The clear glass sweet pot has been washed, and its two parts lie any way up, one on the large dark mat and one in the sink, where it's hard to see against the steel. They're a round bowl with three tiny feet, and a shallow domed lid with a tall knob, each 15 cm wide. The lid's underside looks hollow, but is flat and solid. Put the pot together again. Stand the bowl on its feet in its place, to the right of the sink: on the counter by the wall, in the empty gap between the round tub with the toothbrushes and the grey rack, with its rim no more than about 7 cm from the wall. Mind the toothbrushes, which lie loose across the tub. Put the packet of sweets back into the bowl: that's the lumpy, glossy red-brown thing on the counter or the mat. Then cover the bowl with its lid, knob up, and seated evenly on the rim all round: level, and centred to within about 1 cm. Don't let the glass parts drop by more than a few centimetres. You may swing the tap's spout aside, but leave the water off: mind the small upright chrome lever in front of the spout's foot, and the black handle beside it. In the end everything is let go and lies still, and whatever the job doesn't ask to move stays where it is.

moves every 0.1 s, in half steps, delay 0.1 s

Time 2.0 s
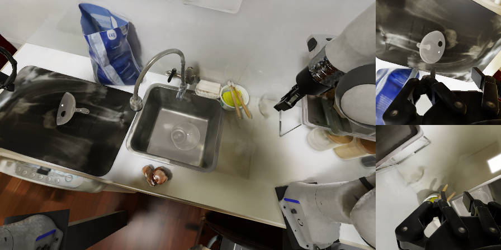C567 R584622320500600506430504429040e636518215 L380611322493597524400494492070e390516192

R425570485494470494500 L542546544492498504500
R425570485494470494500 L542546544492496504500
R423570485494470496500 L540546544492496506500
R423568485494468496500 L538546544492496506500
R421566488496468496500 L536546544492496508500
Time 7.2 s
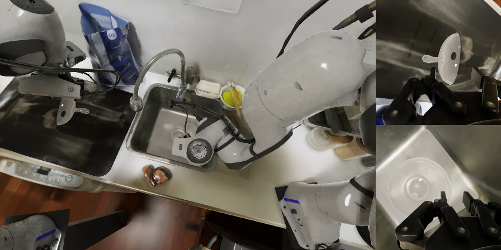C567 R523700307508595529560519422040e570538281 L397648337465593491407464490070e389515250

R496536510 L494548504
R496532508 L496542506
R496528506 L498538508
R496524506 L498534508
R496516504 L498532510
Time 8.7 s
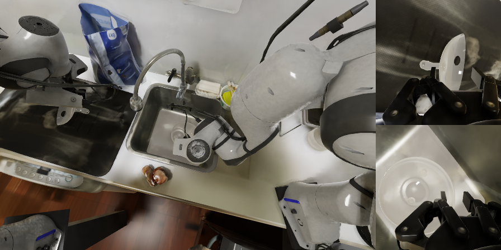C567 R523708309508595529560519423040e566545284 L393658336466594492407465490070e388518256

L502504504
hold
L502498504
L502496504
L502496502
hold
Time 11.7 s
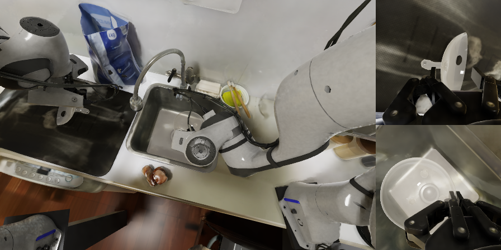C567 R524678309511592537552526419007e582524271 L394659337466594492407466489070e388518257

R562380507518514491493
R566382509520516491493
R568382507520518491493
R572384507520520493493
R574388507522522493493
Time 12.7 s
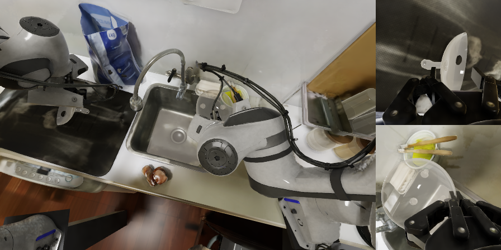C567 R543647313528582551533542415007e606512253 L394659337466594492407466489070e388518257

R594412506518532497493
R598420506516534499493
R603426509516536499493
R609436513512538501493
R613444517508540504493
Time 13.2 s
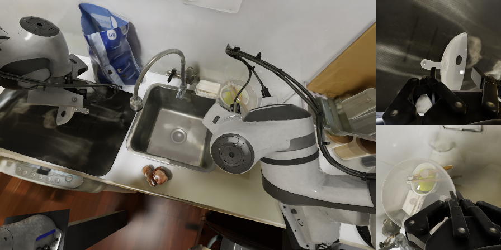C567 R557637315538577552516550415007e617510246 L394659337466594492407466489070e388518257

R615458521504542506493
R617468521500542508493
R613484521495542512493
R609498519489542517493
R599516518483540521493
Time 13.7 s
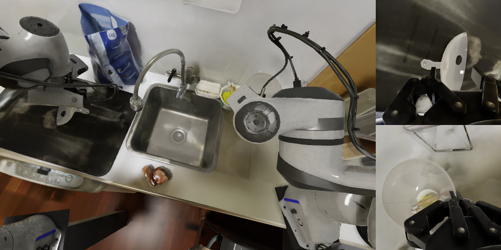C567 R575634319545579542492550414007e626510241 L394659337466594492407466489070e388518257

R587532516477538525493
R569544513473532527493
R552546510473524525493
R538542508477518523493
R522526505483510515493
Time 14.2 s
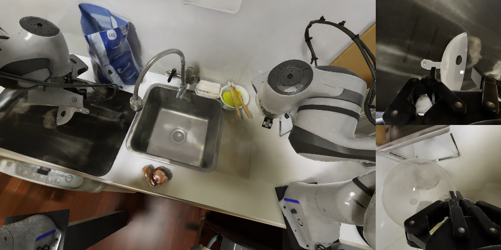C567 R588642322539590521465536413007e629511242 L394659337466594492407466489070e388518257

R514524503484506511493
R508520502486504509493
R506520504486504509493
R508518504488504509493
R508516506488504509493
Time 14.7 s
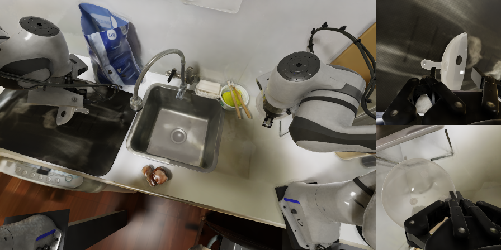C567 R590648322534593512457526413007e628510246 L394659337466594492407466489070e388518257

R508514506488502509493
R508512506488502509493
R506510506490502508493
R506504506492500506493
R504500506494500504493
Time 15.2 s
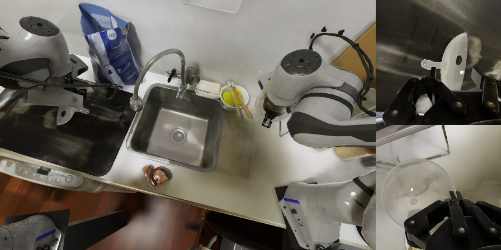C567 R591652322530595507453520414007e626510249 L394659337466594492407466489070e388518257

R504496506
R504494506
R504492506
R504492506
R504490508
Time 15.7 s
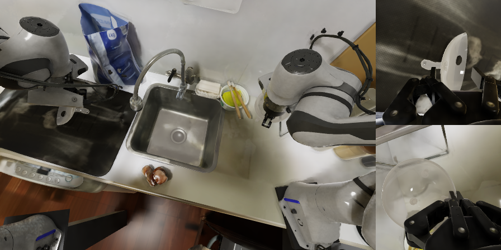C567 R591653322529596505453519414007e626510250 L394659337466594492407466489070e388518257

R500490506
R498492504
R498494500
R500496496
R502496496
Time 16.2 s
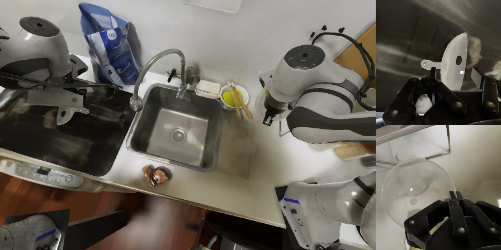C567 R591652323528596505453518413007e626510249 L394659336466594492407466489070e388518257

R502498496
R504498498
R504498496
R504498496
R502498498
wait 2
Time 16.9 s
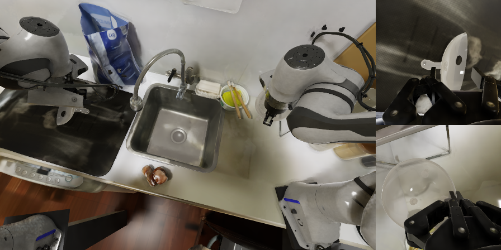C567 R591651323528596505453518413007e626510249 L394659336466594492407466489070e388518257

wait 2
R502516500504500498493
R502528500506500496493
R502536502508500496493
R502542504508500496493
R500544506
R498542508
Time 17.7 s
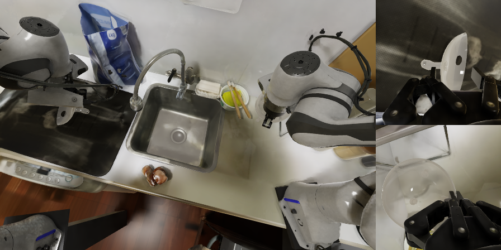C567 R592654322530595506454520413007e624510250 L394659336466594492407466489070e388518257

R496538508
R496536508
R496534508
R496532508
R496526508
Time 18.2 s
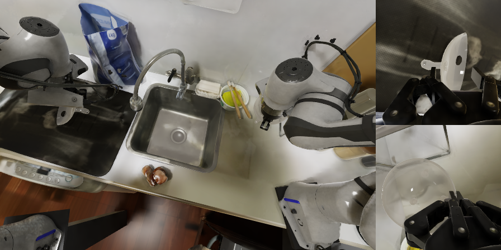C567 R592658322531595506454521414007e621510254 L394659336466594492407466489070e388518257

R496520508
R494516508
R494514510
R496512508
R498510506
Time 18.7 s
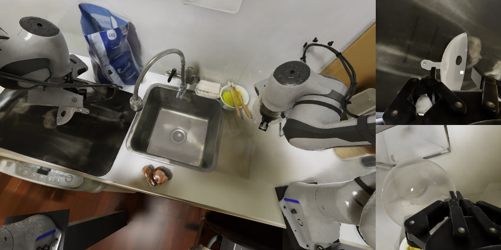C567 R592660323530595508454522414007e619510256 L394659336466594492407466489070e388518257

R498506504
R500504500
R500504500
R500504498
R500504498
R500504498
R502504498
R502504498
R502504496
R502504496
R502504496498500500540
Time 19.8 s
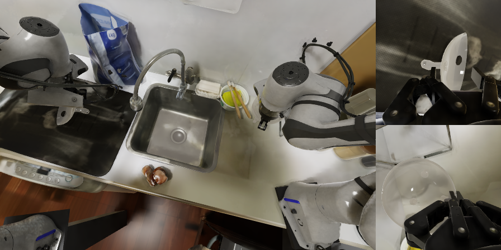C567 R591661324530595508454522414007e618511257 L394659336466594492407466489070e388518257

R502504496498500500540
R502504496498500500540
R500500500500500502540
R498470502500500502540
R498442504500500502540
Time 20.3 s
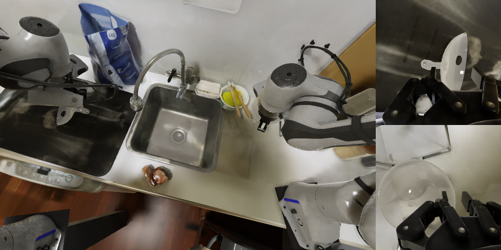C567 R592662323531595507454522414040e618511257 L394659336466594492407466489070e388518257

R498418502500500502540
R502400496500498500536
R475412481498500504527
R450430466496502508518
R426460453494502508509
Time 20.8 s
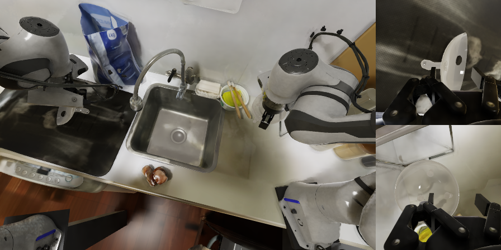C567 R590652325530595508452522415084e623510250 L394659336466594492407466489070e388518257

R416480448494502506500
R411494446494502504500
R412502448494504504500
R412508450494506502500
R410510452494506502500
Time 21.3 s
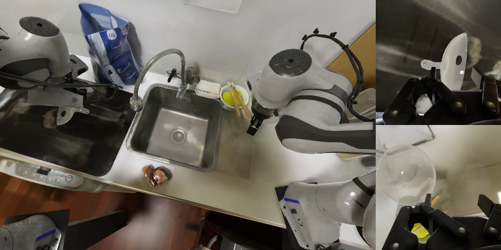C567 R575649317524597507450518415089e623510248 L394659336466594492407466489070e388518257

R408512452494506502500
R406512452496506502500
R404512454496506504500
R404512454496506504500
R404510452496508504500
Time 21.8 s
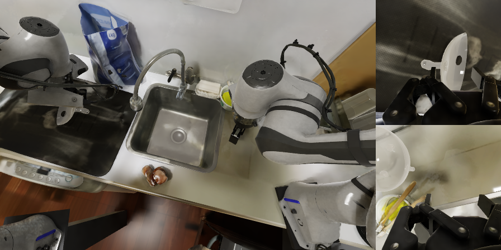C567 R560652310522597505447516417089e616510252 L394659336466594492407466489070e388518257

R404510452496508504500
R402508452496508504500
R402508452496506506500
R402508452496506506500
R404508450498506504500
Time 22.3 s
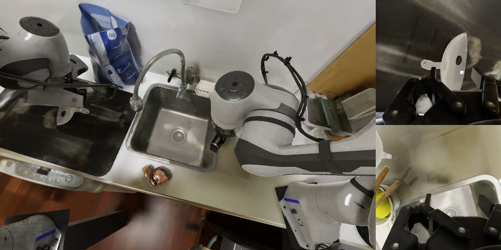C567 R543654302519598503444514418089e608512255 L394659336466594492407466489070e388518257

R404506450498508504500
R404506448498508504500
R404504448496508504500
R404504448496508506500
R406502448496508506500
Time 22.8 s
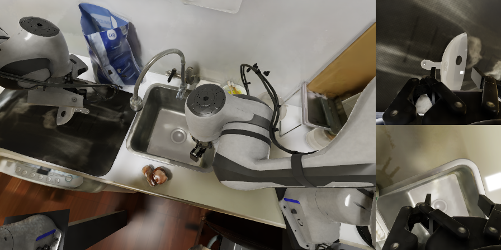C567 R527655294516599503441512420089e599514258 L394659336466594492407466489070e388518257

R406502448496508504500
R406502448496508504500
R406502448496510504500
R405502446496510504500
R407500446498510504500
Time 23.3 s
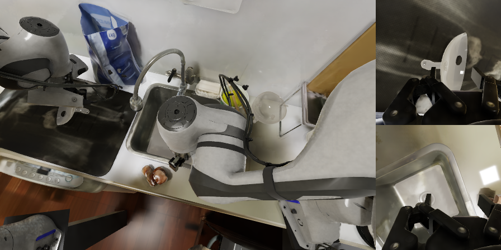C567 R510656286512599502437509423089e591517260 L394659336466594492407466489070e388518257

R407500446498510504500
R409500446498510506500
R434500461498508502500
R440502465498508504500
R447502468498508504500
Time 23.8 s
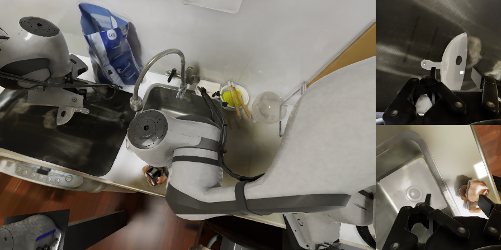C567 R495657279508600501433506426089e584521261 L394659336466594492407466489070e388518257

R447500468498508504500
R459498472498506502500
R463502474500506504500
R469504475500508504500
R473506477500508504500
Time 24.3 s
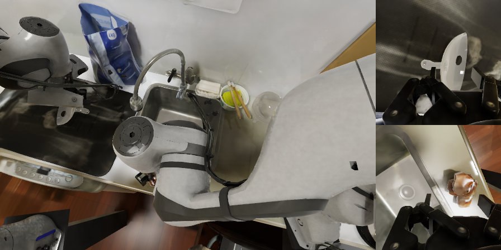C567 R487658275504600500430503429089e580523262 L394659336466594492407466489070e388518257

R475506479500506504500
R477504483500506504500
R479504483500506504500
R479502483500506504500
R481502483500506504500
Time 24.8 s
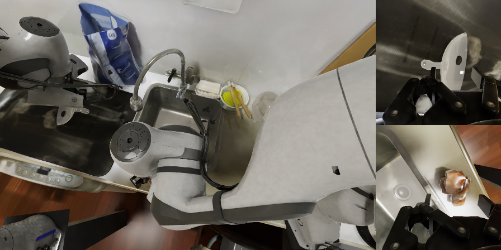C567 R483659273501600500427501432089e577525262 L394659336466594492407466489070e388518257

R487500487
R491498488
R496496492
R496494492
R498494492
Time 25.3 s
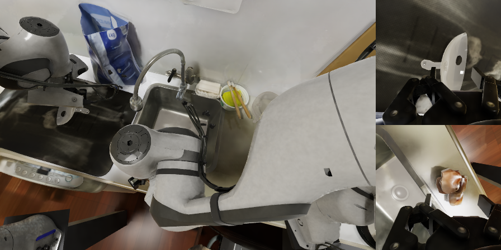C567 R482660272499600499425499433089e576525262 L394659336466594492407466489070e388518257

R498494492
R500496492
R500496496
hold
R504496502
R504498502
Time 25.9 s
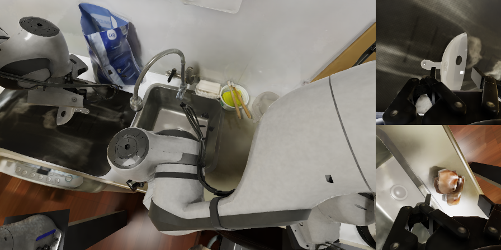C567 R481660271499600500425499433089e576525261 L394659336466594492407466489070e388518257

R504498500
R504498500
R504498498
R504498498
R504498500
hold
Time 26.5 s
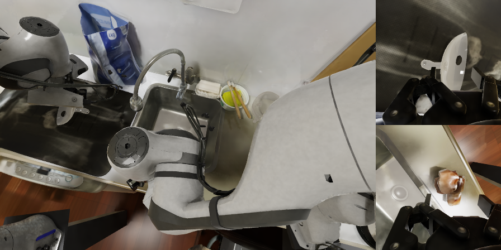C567 R481660271500600500425500434089e576525261 L394659336466594492407466489070e388518257

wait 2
R498516502500502496500
R494536506500508494500
R492548506500508494500
R490556504500508496500
R490558502
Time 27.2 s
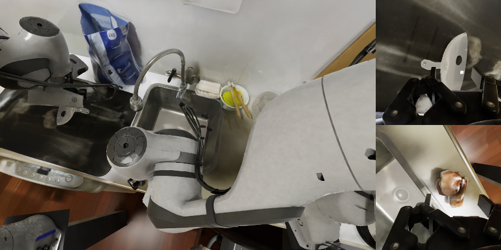C567 R482662272502600499424501435089e575526261 L394659337466594492407466489070e388518257

R488556501
R486542503
R484538503
R484536505
R484536505504500506500
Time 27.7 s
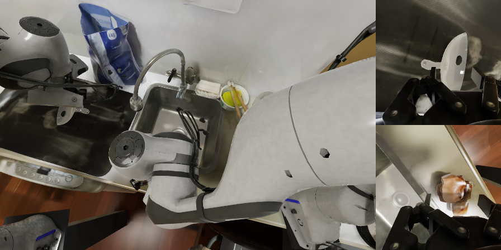C567 R483669271505600498423503436089e571529262 L394659337466594492407466489070e388518257

R484536505504500506500
R486536505
R486536503
R486534505
R486528505
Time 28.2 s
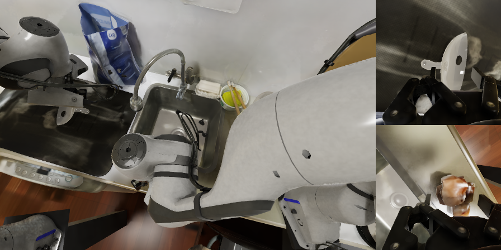C567 R483672271504600498423502436089e569531263 L394659337466594492407466489070e388518257

R486522505
R486518505
R486516505
R490516502
R492512502
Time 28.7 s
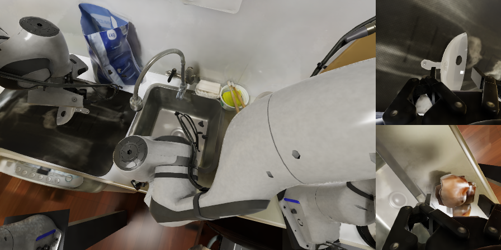C567 R482674272503600500423502436089e568532263 L394659337466594492407466489070e388518257

R496506500
hold
hold
hold
hold
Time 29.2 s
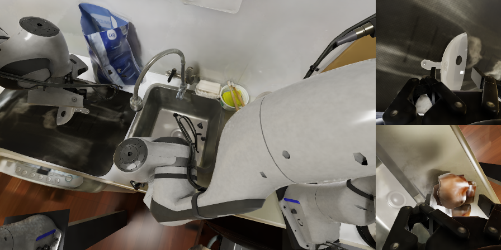C567 R481676272502600500423502436089e567533264 L394659337466594492407466489070e388518257

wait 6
R502498500500500498460 L500500500500500498460
R502498500500500498460 L500500500500500498460
R504498500500500498460 L500500500500500500460
R504498500500500498460 L498500500500500500460
R506504500500500498460 L498500500500500500460
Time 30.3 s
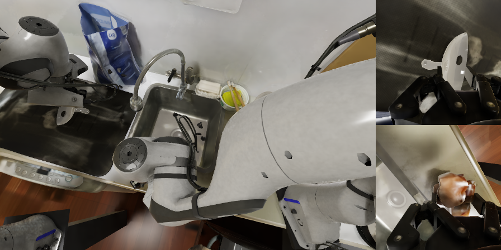C567 R480675272502600500423502436070e567533263 L394659337467594492407466489045e388518257

R504502500500500498460 L498502500500500500460
R504482500500500498460 L500482500500500500460
R504462500 L500462500500500500460
R512440507496516498490 L513448487506496490490
R521420515494532498490 L527438473509494482490
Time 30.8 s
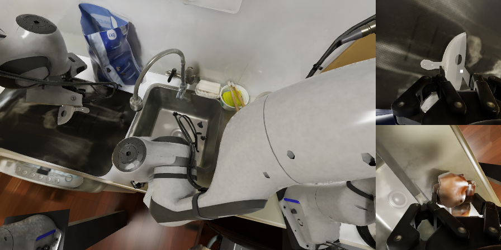C567 R481674272503600500423503437070e568532263 L394658337468595493406468488040e388517255

R539418526492542498490 L542440456511492479490
R558426537492544498490 L552446446513492481490
R576440545494542498490 L559452441511494483490
R584452544494540500490 L565460441511496485490
R588458544494538500490 L568464445509496486490
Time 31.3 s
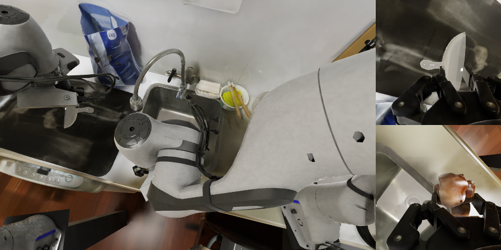C567 R487663278505600497410503456070e576526263 L403650330482598496404481482040e390513242

R590460540494536500490 L572468447507496486490
R590462540496534500490 L576470448505496486490
R590462540496534502490 L578470450505498484490
R590464540496532502490 L580470454505498484490
R588464540496532502490 L582472456505498484490
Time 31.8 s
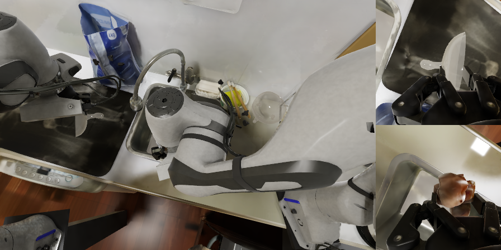C567 R502658287505600494403504476070e586519262 L415646321492600498403492478040e393511230

R588464540498532502490 L584472458503498484490
R586464540498532502490 L586472458503498484490
R588464538498532502490 L588474460503500484490
R588466538498530502490 L588474462501500484490
R588466538500530504490 L590476462501500484490
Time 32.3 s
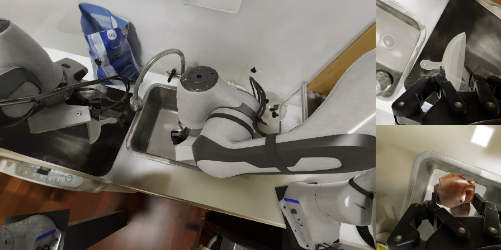C567 R517654296505600492400505495070e597515260 L429642313503600499403503475040e394510222

R586466538500530504490 L592476464501500482490
R586466538500532504490 L595476466499500482490
R584468538500532504490 L595476468499500482490
R584468538500532504490 L597476470499500480490
R584468538500530504490 L599476471497500480490
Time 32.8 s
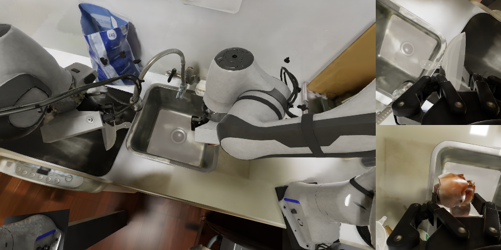C567 R530650304504600492401505511070e606512258 L442640308513599499404513474040e393510218

R586468538500530502490 L601474473497500478490
R586468538500532502490 L603474477495500478490
R586470538502532502490 L607472481495502478490
R586470540504532502490 L611472483495502478490
R586472540504530502490 L613474485493502476490
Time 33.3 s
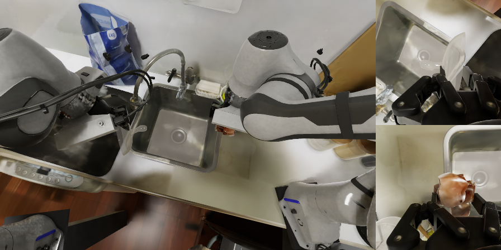C567 R547646312502600491405505532070e615511254 L458636303527596497407525472040e393510217

R588472542504530502490 L618478487493502476490
R588472542506532502490 L618482489491502474490
R588472544506532500490 L620482493491504474490
R588474542506532500490 L620482495489504474490
R588476542506532500490 L622482496489504474490
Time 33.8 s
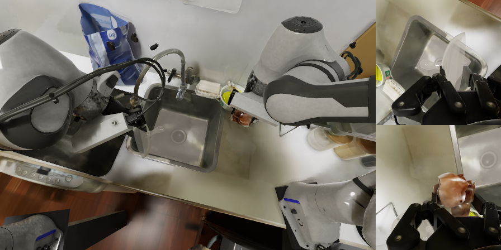C567 R562643320501600492414505550070e622510250 L474633300541591494412537471040e394510220

R588478542506534500490 L624482498489504474490
R590480542506534500490 L624482500489504472490
R590482542506536500490 L624480502487504473490
R588484544506536500490 L624480504487506473490
R588488542508538500490 L625480508487506473490
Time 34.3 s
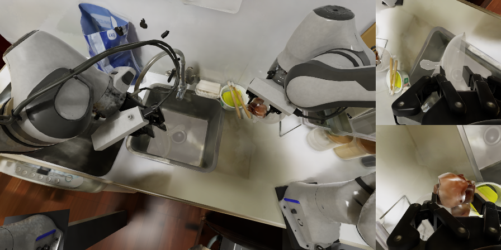C567 R577641328500600494426504568070e626510247 L490630300554584490418549469040e397511227

R588492542508540500490 L627480508485506471490
R563494531508528500490 L602484503487506477490
R555502529508528500490 L596484504487506479490
R547506530508528500490 L590482502487508479490
R548510532510528500490 L590478500487508479490
